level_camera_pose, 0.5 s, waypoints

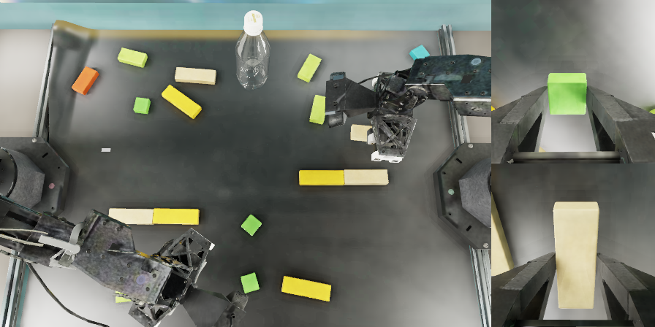R 241 652 243, 1 100 0, 10 0 99, 27. L -118 655 -18, -1 100 1, -57 0 -82, 27. Camera 704, -1 96 27, 100 1 0
R560663311501600500510500599027 L471664246499600501443500418027

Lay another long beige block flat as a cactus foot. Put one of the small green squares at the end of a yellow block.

R558662273501600500503500600017 L479662263501600500476500403016
